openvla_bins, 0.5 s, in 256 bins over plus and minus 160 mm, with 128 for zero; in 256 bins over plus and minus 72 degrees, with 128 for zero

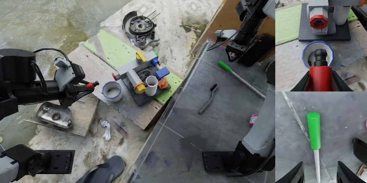R 437 -158 581, 24 50 83, 75 -64 17, 40. L -166 -14 434, 67 -11 74, 51 79 -35, 24. Camera 692, 0 -39 -92

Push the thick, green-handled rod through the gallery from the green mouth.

129 137 154 130 127 127 103 128 127 128 128 128 128 0
